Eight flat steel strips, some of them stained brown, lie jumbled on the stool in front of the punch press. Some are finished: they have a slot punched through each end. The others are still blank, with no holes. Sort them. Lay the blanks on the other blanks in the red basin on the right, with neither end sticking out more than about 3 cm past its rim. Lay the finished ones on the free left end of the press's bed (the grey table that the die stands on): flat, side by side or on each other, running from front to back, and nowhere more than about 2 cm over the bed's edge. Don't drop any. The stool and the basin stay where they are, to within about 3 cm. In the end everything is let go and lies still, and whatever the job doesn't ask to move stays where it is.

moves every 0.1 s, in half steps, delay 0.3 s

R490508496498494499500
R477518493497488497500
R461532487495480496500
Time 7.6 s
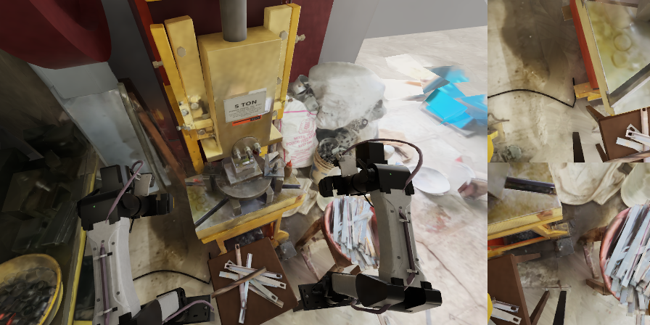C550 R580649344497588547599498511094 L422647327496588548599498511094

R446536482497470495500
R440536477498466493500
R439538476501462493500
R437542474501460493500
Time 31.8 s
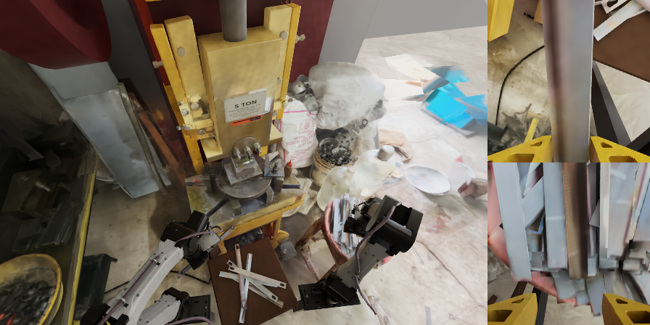C550 R628741337506600505594496466038 L453701300502600503570501429020

L466490548494446498490
L468494555494446498490
L475496565494446498490
L477500572494444498490
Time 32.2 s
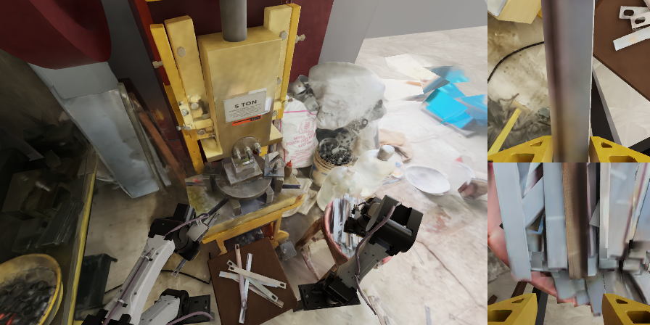C550 R628741337506600505594496466038 L445696305502600506587501451020

L481504582494444498490
L486506586495446496490
L489510589495448496490
L492512588497450497490
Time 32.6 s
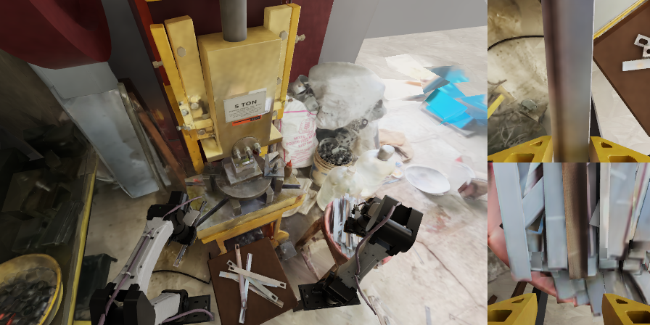C550 R628741337506600505594496466038 L441694316501600504597500475020

L496516590494452498490
L497518588494454498490
L499524587494456498490
L500528582491456498490
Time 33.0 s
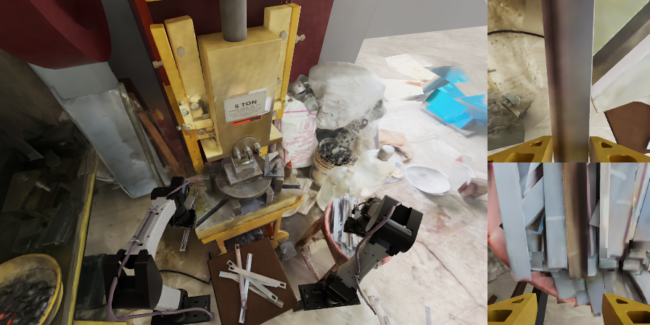C550 R628741337506600505594496466038 L439694330501600503600499498020

L502534576491460498490
L503538569491464498490
L505540552491470498490
L504542541493476499490
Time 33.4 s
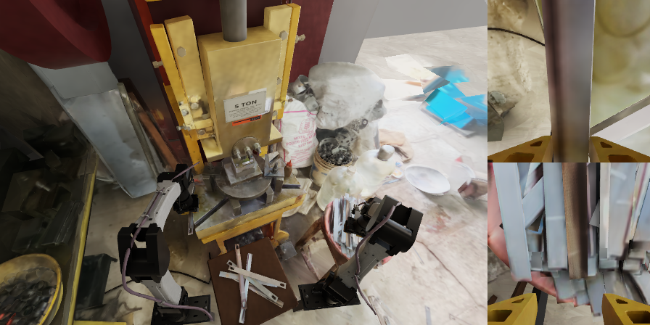C550 R628741337506600505594496466038 L439695345501600503599499517020

L505540525493482499490
L507540517493488499490
L505538510493490499490
L503536508496492499490
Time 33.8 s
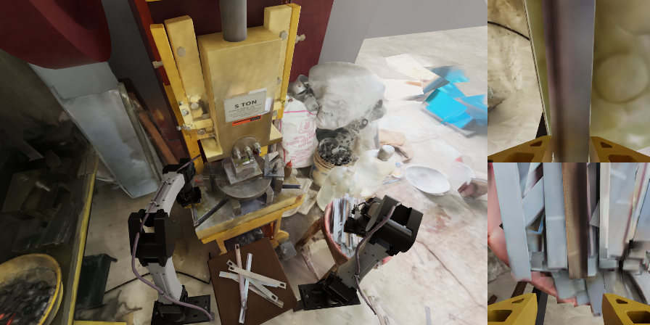C550 R628741337506600505594496466038 L439699354501600501596499529020

L503532508496494499519
L505530504496496499519
L504530501493496499515
L503530500493496499500
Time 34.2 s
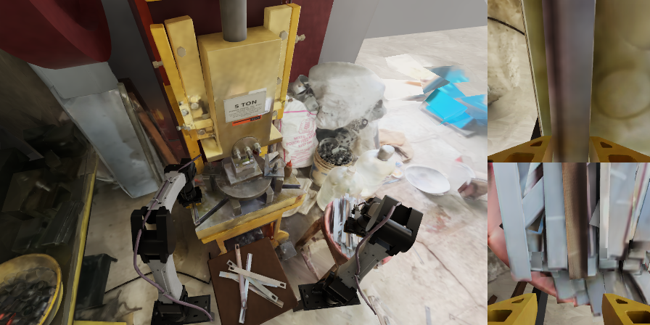C550 R628741337506600505594496466038 L439701355501600500595499532020

L503530500493496499500
L503530500493496499500
L504514495496500499500
L505492488497504500500
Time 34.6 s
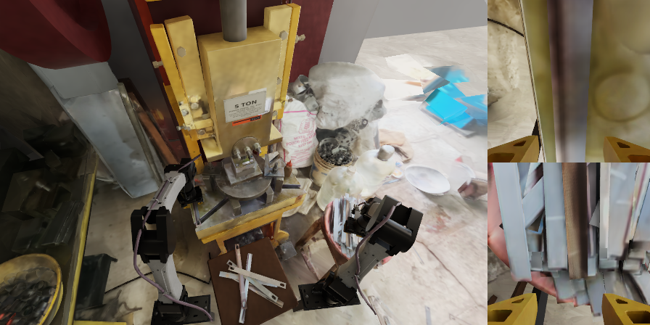C550 R628741337506600505594496466038 L439701355501600501594499533037

L507478471503514500500
L511468457506524500500
L520462435510536501500
L528458431516546500500
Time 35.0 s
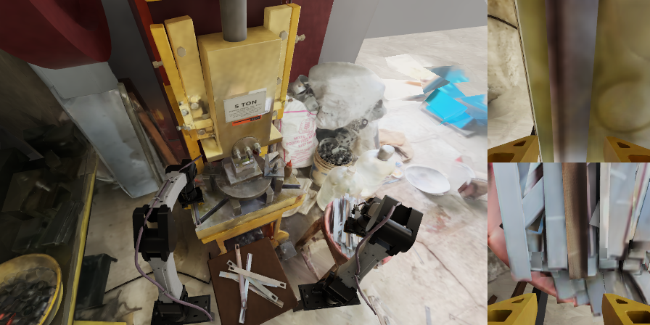C550 R628741337506600505594496466038 L439703355501600499594500533037

L535468427516554500500
L536478425514556502500
L539488425511558502500
L540492426510560504500
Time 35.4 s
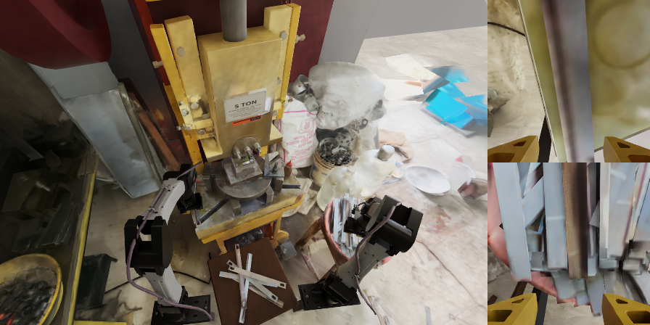C550 R628741337506600505594496466038 L442699346501600503598498520037

L542496431510560504500
L542500433510560504500
L547504437510558504500
L547508440510558504500
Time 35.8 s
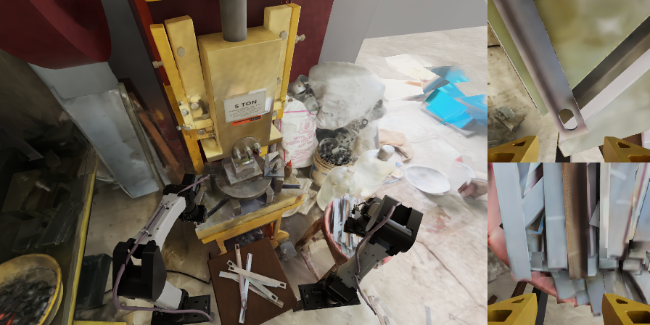C550 R628741337506600505594496466038 L447697335502600509600499493037

L550510443510558504500
L550514446509558502500
L553518448507558504500
L553522448506556502500
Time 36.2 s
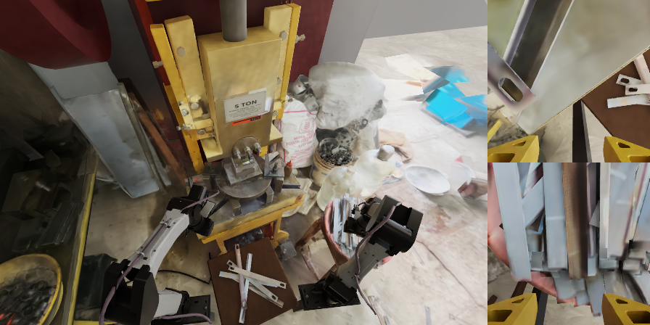C550 R628741337506600505594496466038 L455698325504599514594501465037

L553524451506556502509
L554526454506556502509
L557530457506556502500
L555534458506556502500
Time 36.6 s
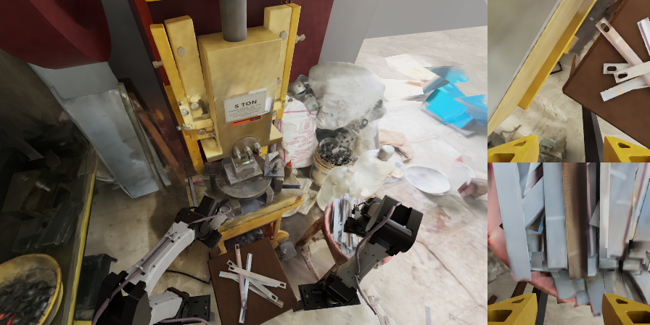C550 R628741337506600505594496466038 L465701318508598516580503440040

L555536458506554502500
L555538458505554504500
L555544458503556505500
L552552458502556507500
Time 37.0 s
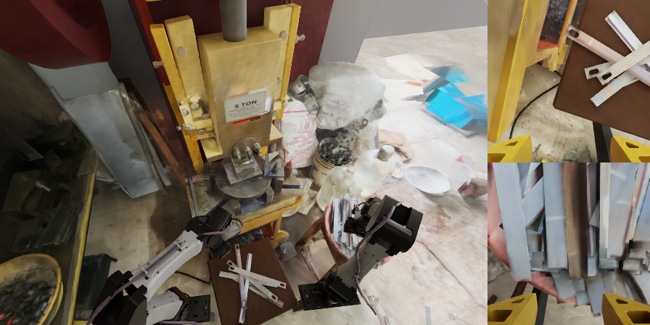C550 R628741337506600505594496466038 L475706313512598517560506420046

L550556458503556508500
L548556457505554507500
L547556459505556507500
L542558457503556508500
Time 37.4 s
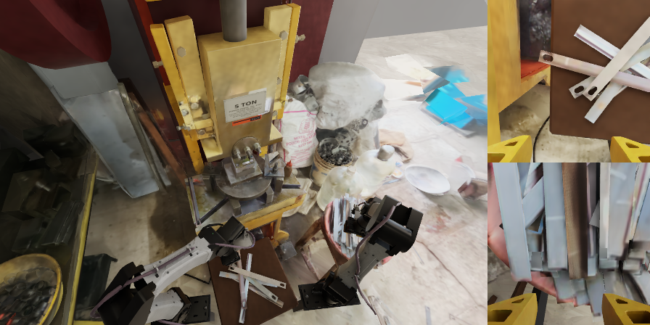C550 R628741337506600505594496466038 L486712308517597517536510407046

L542562457506556508500
L542564455506556508500
L535566454506554508500
L528566458506548508500
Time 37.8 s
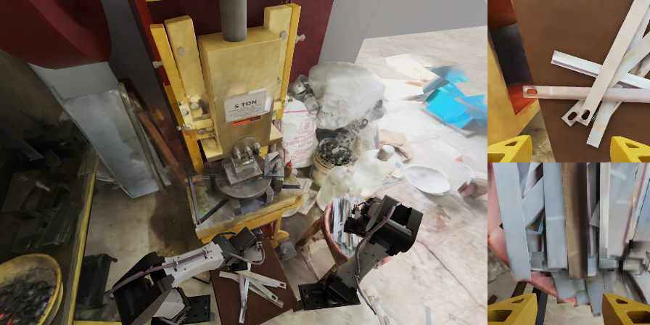C550 R628741337506600505594496466038 L496720304521596516510514401046

L512550468503536508500
L498548475501526511500
L493546483498518511500
L490548484497514513500
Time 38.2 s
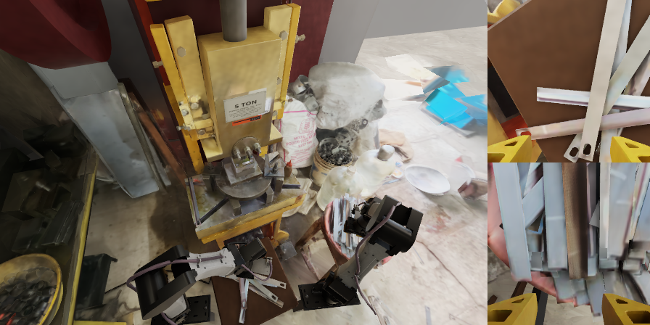C550 R628741337506600505594496466038 L505729298524596514486518403046

L492540485497512513500
L498524487499510507500
L502516494499510504500
L505514497500508503500
